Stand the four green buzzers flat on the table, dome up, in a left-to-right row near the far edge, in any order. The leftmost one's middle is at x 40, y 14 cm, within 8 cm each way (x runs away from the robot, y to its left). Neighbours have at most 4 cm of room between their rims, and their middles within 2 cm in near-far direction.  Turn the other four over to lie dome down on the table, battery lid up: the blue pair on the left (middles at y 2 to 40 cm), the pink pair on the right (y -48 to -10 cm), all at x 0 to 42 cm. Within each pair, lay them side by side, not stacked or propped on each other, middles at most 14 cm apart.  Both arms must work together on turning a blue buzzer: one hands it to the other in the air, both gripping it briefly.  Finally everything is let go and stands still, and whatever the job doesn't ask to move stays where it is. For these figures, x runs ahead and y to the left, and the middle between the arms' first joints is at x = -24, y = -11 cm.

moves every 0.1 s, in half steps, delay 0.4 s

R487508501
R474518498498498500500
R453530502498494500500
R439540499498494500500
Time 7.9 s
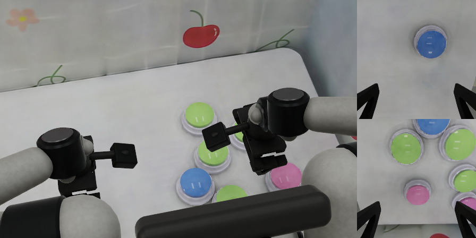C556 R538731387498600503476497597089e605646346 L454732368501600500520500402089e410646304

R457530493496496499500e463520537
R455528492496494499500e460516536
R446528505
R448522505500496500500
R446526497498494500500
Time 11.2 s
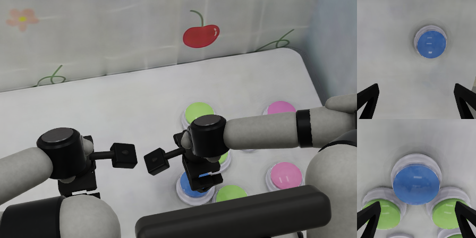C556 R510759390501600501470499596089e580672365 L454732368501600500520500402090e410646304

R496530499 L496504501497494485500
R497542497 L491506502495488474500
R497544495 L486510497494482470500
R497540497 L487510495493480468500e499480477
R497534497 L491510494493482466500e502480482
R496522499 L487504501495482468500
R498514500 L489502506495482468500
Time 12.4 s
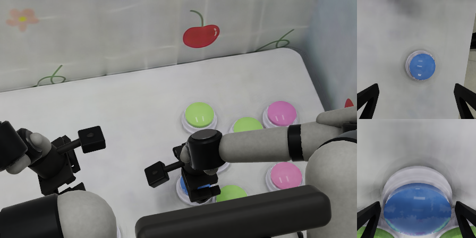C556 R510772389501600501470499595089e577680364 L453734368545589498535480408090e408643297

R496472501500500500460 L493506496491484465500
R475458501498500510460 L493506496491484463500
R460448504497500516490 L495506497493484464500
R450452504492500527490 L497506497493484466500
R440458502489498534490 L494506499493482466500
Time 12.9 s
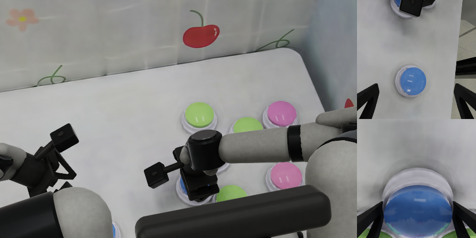C556 R509771389500600501469499595079e577680364 L452735368570571501539463416090e407646295

R443466500488498536490 L494504499493482464500
R444474492488498536490 L497506497491484463500
R440470495490498539490 L498504500493486464500
R437468499490498539490 L498504502493484464500
R439468499490498539490 L495504503493484464500
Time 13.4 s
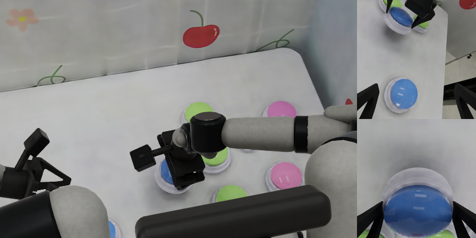C556 R497760391480598497467496594079e580679363 L449736368588547510538446425090e407651295

R439468497490496539490 L495504503493484464500
R439468499490498539490 L497500505495484464500
R440468502488498538490 L497498505495484464500
R435462498487496540490 L498496508496486471500
R437460497488496538490 L500494508496490479500
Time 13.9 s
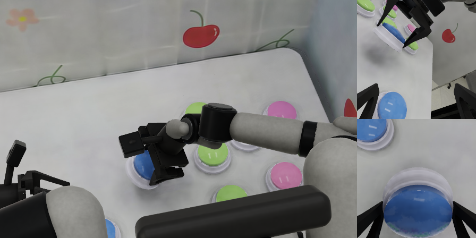C556 R481753390449585488466492594079e582686360 L448737368596518522528430434090e406659296

R439458497490498539490 L501488513498496489500
R442454496489498541490 L501486516
R444448496487496540490 L500486520
R447446497488496538490 L499484522
R456442495490496537490 L497482522
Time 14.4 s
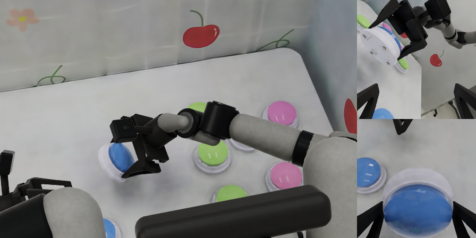C556 R466745391424562481466487593079e580695357 L447736370595497532518422440090e407666296

R466446495491496533490 L498486518
R476456497493496525490 L499490514
R484462499493496523490 L499492514
R486464497493496523490 L497492514
R490470500493498521490 L497492514
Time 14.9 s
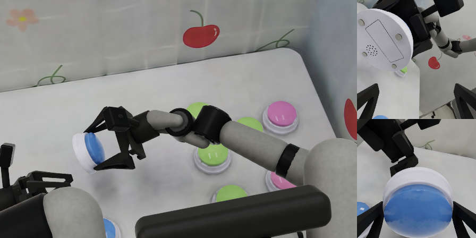C556 R454734390409533475468484593079e573704353 L448733373595495532516422440090e407666297

R494476501494498517490 L498494512
R496478501495498513490 L498496510
R498480502496498509490 L498494510
R498480502498498510490 L498494510
R497478503498498512490 L498494512
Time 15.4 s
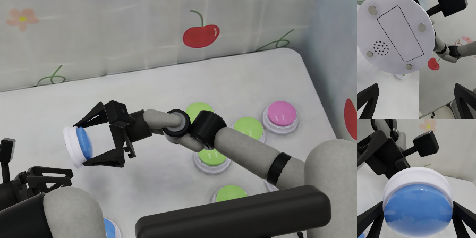C556 R450727389405515472469482593079e569708351 L448732374595495532516422440090e407666298

R498480502496498511490 L498494512
R498480502496500509490 L498494510
R500484502499500506490 L496496507
R501488504 L496498507
R501488506 L496498507
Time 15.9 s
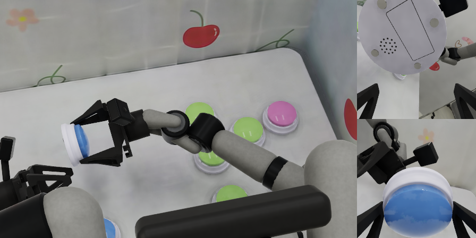C556 R449724389405507470470481593079e568710350 L448731375595495532516422440090e407666298

R501488506 L497498505
R501488504 L499498504
R503490505
R502492502
R500494500
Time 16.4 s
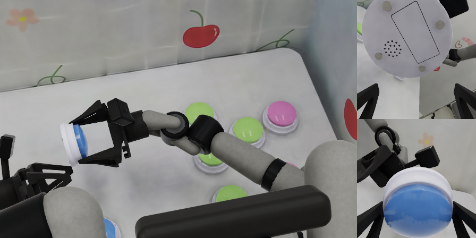C556 R448724388405505470470481594079e567710349 L448731376595495532516422440090e407666298

R500496500
R500496500
R500496500
hold
hold
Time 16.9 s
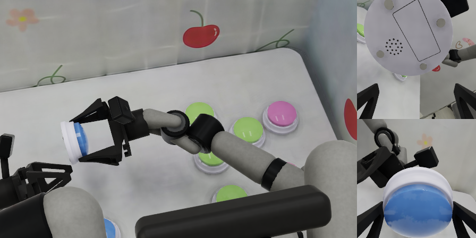C556 R449723389405504470470481594079e567710349 L447731376594495532517422440090e407666299

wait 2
L501494515
L502488529
L501478541
L501476543
L500476539
L501476533
L501482525
L500486518
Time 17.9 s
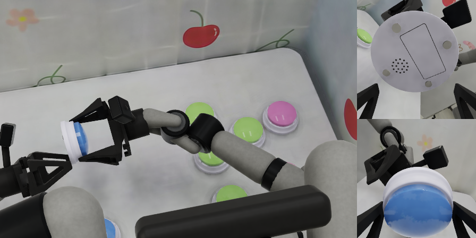C556 R449723389405504470470481594079e567710349 L448728382595495532517422440090e407666300

L500494510
L499498506
L500500502500500500460
L500500500500500500460
L500500500500500500460
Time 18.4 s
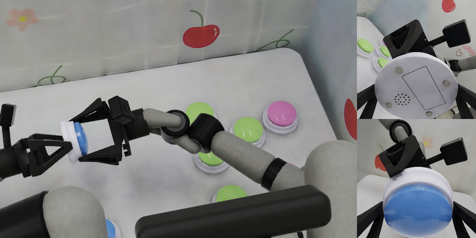C556 R449722389405504470470481594079e567710349 L448723389595495532517422440090e408666303

L500500500500500500460
L500500500500500500460
hold
hold
hold
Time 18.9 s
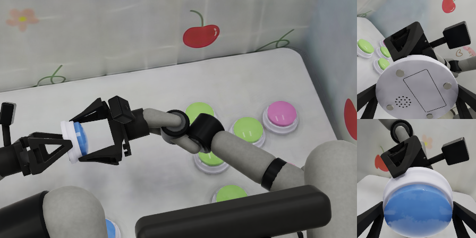C556 R449722389405503470470481594079e567710349 L448723389595495532517422440087e408666304

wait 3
R500500500500500500514
R502500500500500500512
R516502503500500500511 L488506499
R529504506 L478510497
R538518496500500492500 L478520499501502506490
R541534482501500486500 L486528499499504512490
R533542470501498478500 L491532502495506523490
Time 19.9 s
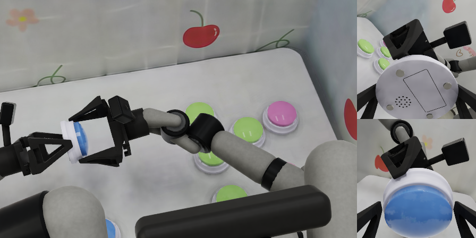C556 R449722389405503470470481594088e568710349 L448723389594496533517422440087e408667304

R526550463502498470500 L491532506493508533490
R520548463505498468500 L487528512496506536490
R520540472507500469500 L489528512496506536490
R517542469507500469500 L492534507494508536490
R518544465509498469500 L494534507494508536490
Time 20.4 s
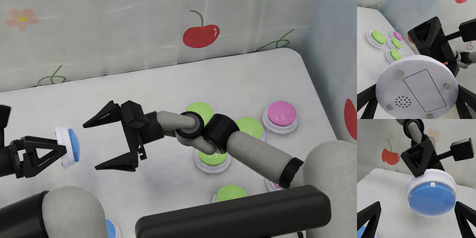C556 R456726385406512468467483593089e575708349 L443730390595509531526423442087e408667305

R515544466509498469500 L494534507494506536490
R515542468507500469500 L492534507494506538490
R513542470507500469500 L496532507494508536490
R513542470509498469500 L498532510494508536490
R512540472509498469500 L498534508494508536490
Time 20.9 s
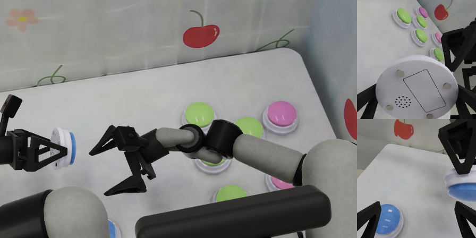C556 R460735375413536467461489591089e582702350 L439737393588541526548433443087e409664309

R509536475509500469500 L496532507494510536490
R507532479510500471500 L496532507494508536490
R500526480510498473500 L496532509494508536490
R497524487509498477500 L498534508494508536490
R495524493508500483500 L498534508494508536490
